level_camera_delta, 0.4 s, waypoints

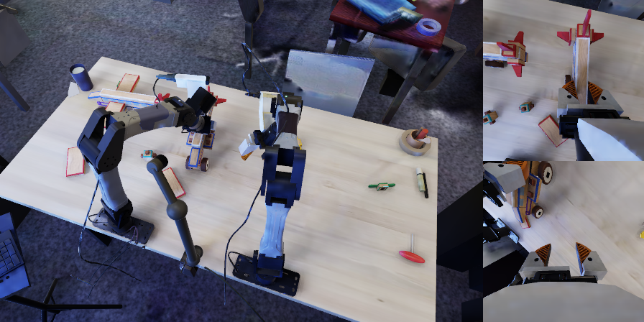R 49 913 592, -44 90 -2, 85 43 32, 71. L -144 933 740, 6 85 53, 99 2 -14, 31. Camera 1037, 0 85 53, 100 0 0

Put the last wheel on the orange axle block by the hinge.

R500500500500500500501 L502503497498501499469
